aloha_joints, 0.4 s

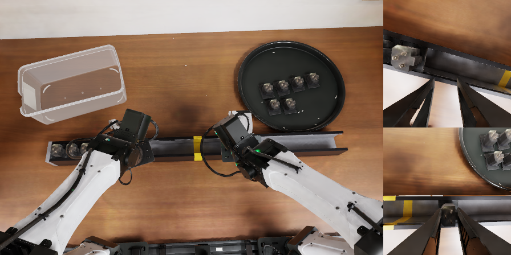R joints 35 86 47 -29 19 30, 292 -111 80, 48 -5 -87, -1 -100 6, 29. L joints -21 83 48 -43 -9 -35, 267 181 72, 25 7 -97, 28 -96 1, 39. Camera 66 24 792, 36 -1 -93, -4 -100 -1
[-0.364, 1.450, 0.839, -0.748, -0.152, -0.609, 0.41, 0.606, 1.498, 0.821, -0.504, 0.332, 0.531, 0.32]

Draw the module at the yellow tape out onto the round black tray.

[-0.366, 1.484, 0.814, -0.762, -0.149, -0.602, 0.41, 0.274, 1.283, 0.661, -0.434, 0.163, 0.165, 0.29]
